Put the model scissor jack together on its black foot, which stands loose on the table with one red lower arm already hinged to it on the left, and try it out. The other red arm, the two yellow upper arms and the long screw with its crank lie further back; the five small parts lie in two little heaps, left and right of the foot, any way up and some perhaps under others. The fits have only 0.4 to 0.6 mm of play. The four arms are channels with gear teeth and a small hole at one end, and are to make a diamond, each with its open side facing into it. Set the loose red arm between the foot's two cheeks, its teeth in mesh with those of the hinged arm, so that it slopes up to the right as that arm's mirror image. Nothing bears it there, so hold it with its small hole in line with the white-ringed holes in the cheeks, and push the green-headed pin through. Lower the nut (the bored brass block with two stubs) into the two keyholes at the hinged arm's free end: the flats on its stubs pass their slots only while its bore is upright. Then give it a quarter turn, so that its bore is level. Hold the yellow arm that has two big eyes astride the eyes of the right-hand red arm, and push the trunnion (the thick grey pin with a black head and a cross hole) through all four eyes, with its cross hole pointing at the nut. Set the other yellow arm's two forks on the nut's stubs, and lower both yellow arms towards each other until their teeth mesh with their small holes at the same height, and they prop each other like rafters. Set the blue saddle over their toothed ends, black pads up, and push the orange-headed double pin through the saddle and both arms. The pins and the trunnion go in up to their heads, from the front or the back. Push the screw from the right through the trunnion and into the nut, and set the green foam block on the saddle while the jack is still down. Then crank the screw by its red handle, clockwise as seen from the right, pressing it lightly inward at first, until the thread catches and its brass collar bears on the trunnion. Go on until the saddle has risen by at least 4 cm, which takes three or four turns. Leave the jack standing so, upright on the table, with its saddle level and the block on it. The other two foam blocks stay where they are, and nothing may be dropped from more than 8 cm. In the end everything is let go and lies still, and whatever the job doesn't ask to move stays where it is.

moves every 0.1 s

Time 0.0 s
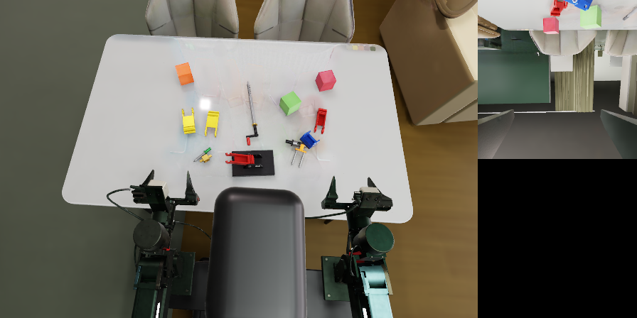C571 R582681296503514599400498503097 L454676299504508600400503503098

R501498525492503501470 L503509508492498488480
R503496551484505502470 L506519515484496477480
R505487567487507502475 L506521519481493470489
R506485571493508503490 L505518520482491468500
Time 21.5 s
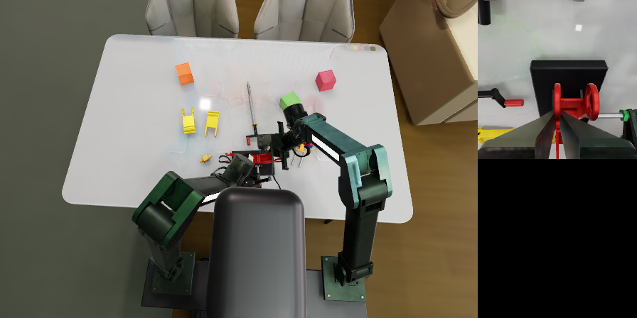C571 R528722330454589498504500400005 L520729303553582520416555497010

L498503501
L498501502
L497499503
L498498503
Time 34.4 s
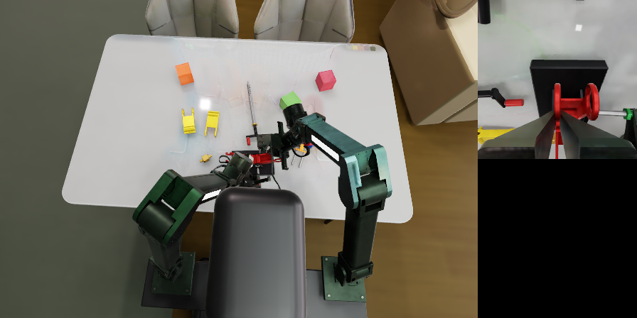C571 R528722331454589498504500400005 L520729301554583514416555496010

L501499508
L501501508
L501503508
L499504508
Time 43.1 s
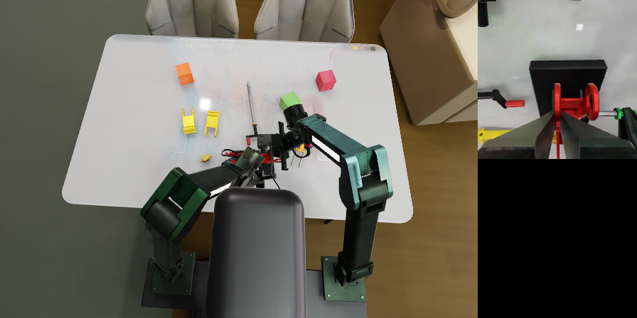C571 R528722330454589499501499400005 L519730305536592514407537499010

L499501503
L499500502
L499500502
L499500502
L499500502
L499500502
L499500502
L499499503
L499498504
L500499505
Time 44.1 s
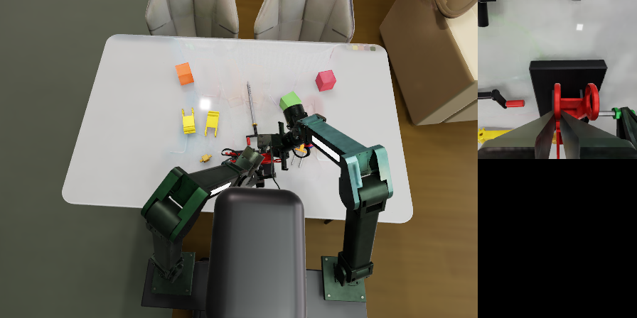C571 R528722330454589499501499400005 L519730305536592514407537499010

L501500503
L500501501
L499502500
L498501499
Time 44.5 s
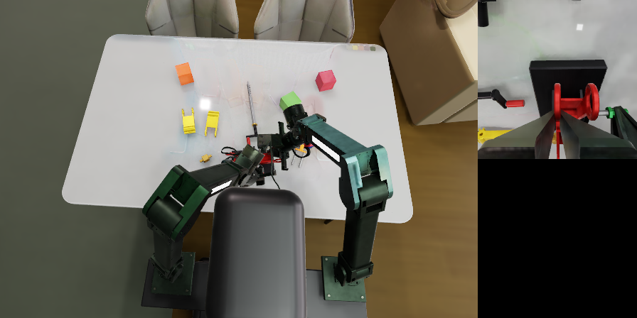C571 R528722330454589499501499400005 L519730308536592516407537498010

L497500498
L497499498
L498498498
L498499498
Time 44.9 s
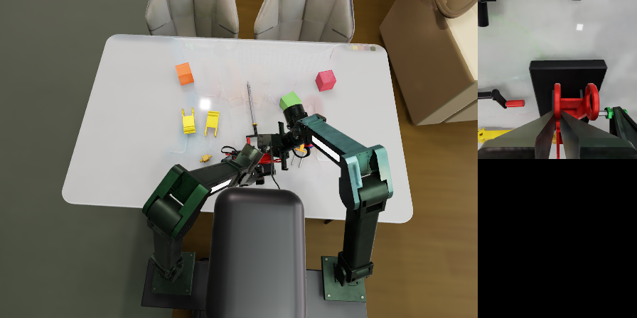C571 R528722330454589499501499400005 L519730308537592515407537499010

L499500498
L499500498
L499500497
L499500497
L499500497
L499500497
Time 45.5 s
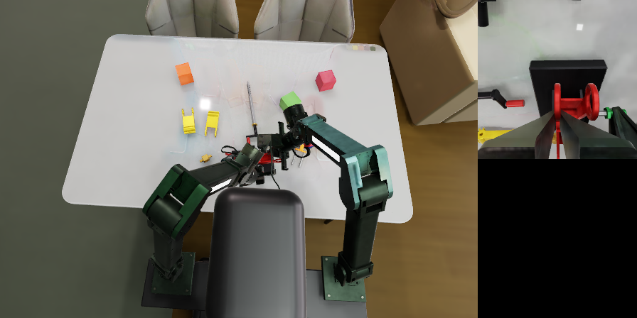C571 R528722330454589499501499400005 L519730308536592515407537499010

L499500497
L499500497
L499500498
L499500498
L499500498
L499500498
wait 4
L500500501499500500508
L500499504
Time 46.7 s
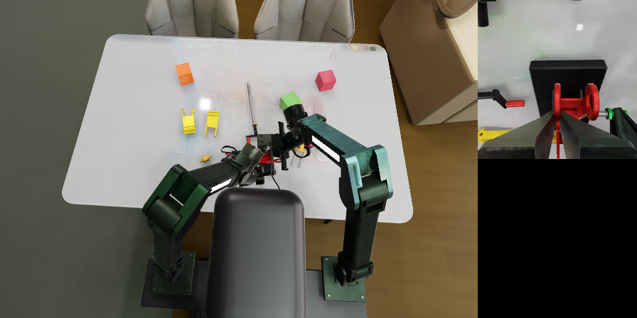C571 R528722330454589499501499400005 L519729308536592514407536499010

L501499506
L502501508
L502503510
L501504510
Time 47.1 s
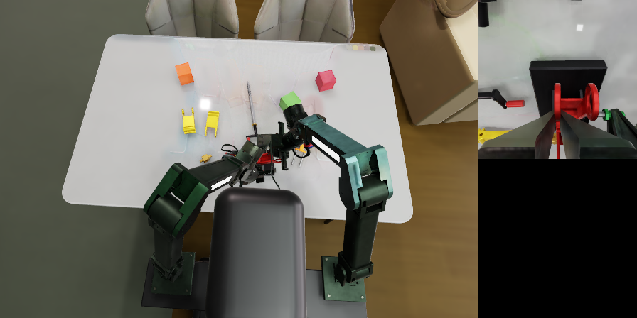C571 R528722330454589499501500400005 L519729309535593513407536498011

L499503510
L498502510
L499500511
L499499513
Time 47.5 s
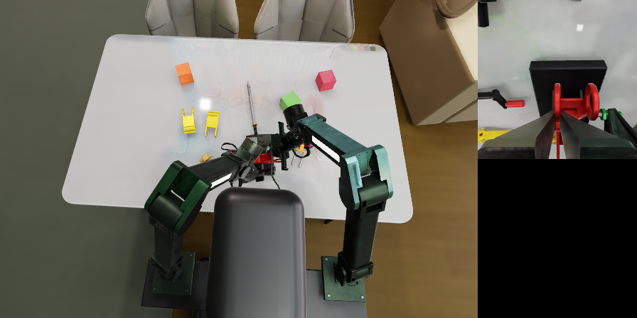C571 R528722330454589499501500400005 L519729310536593511407537499011

L500499515503499500500
L501500517504498500500
L501501519505498500500
L501502521505498500500
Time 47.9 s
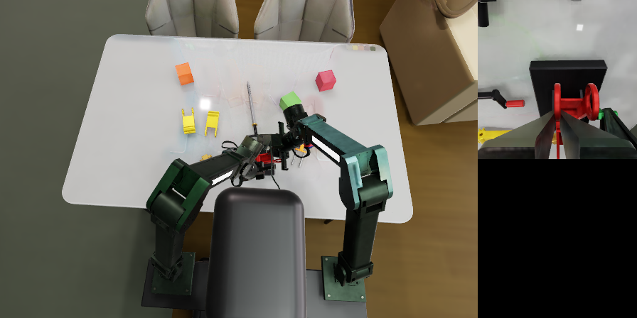C571 R528722330454589499501500400005 L519729312536593511407536498011

L499502517504499500500
L498502514503499499500
L498501512
L497499514
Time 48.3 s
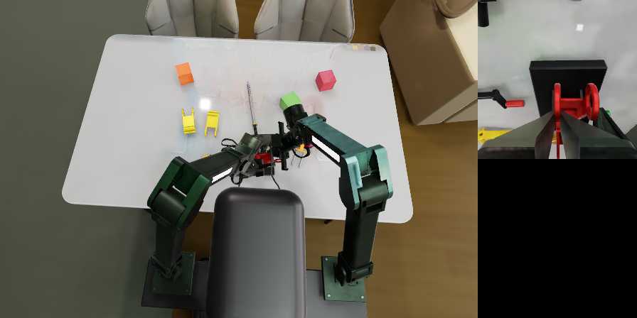C571 R528722330454589499501500400005 L519730314537592511407537498011

L499499513503499501500
L500499512503499501500
L500500513504499500500
L501501512505499500500
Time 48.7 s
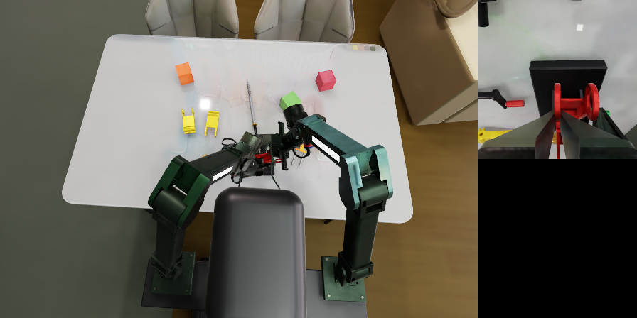C571 R528722330454589499501500400005 L519730314536593510407536498011

L500501512505499500500
L499500512505499500500
L499500512504499500500
L499501511504499500500
L499501511504499500500
L499500511504499500500
L499500511504499500500
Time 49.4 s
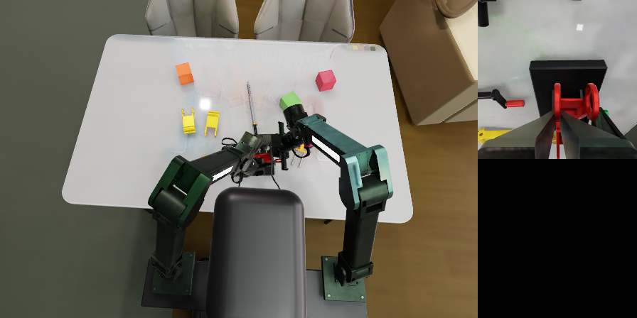C571 R528722330454589499501500400005 L519730315536593511407537498011

L499500510504499500500
L499500510504499500500
L499500507
L499500504
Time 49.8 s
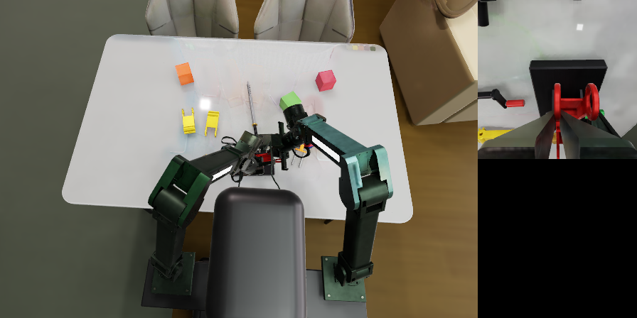C571 R528722330454589499501500400005 L519730317537592513407537499011

L499500503
L499500503
L499500503
L499500503
L499500503
L499500503
L499500503
L499500503
L499500503
L500500502501500500515
L500500500500500500515
L501499497499500499510
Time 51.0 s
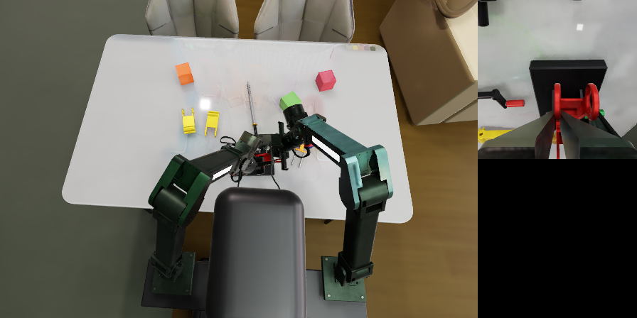C571 R528722330454589499501500400005 L518730317534593514406535499025

L505497498
L506497498
L506497498499501497500
L506497498499501497500
L506497498499500497500
L505497497499500497500
L505497498499501497500
L505497498
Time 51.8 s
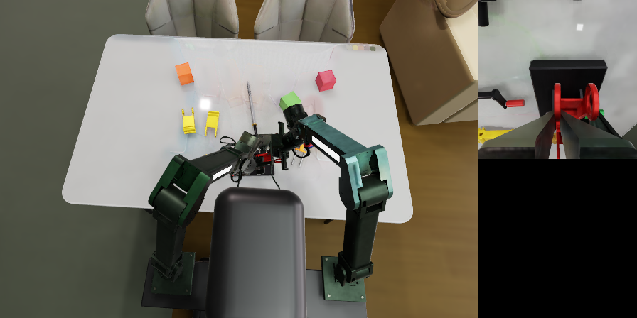C571 R528722330454589499501500400005 L518731317534593514406535499025

L505497498
L505497498
L504498498
L503498498
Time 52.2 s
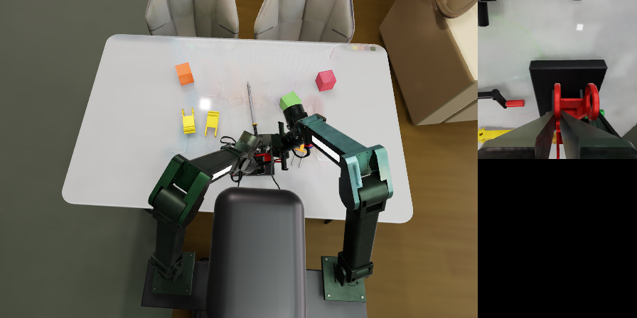C571 R528722330454589499501500400005 L518730317536592514407536498025

L502499497
L502499497
L502499498
L499503494
L498503494
